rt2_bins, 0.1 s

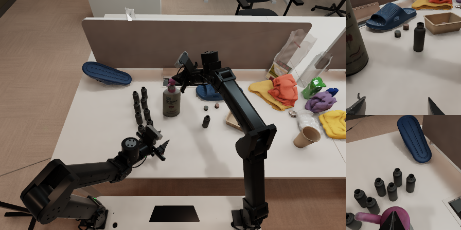R 513 2 275, 36 82 -44, 91 -41 0, 0. L 303 49 122, 67 -69 -27, -72 -70 0, 54. Camera -85 21 863, 57 -2 -82, 0 -100 2

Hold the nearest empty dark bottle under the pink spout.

0 128 128 128 128 128 128 255 123 137 128 129 129 127 98
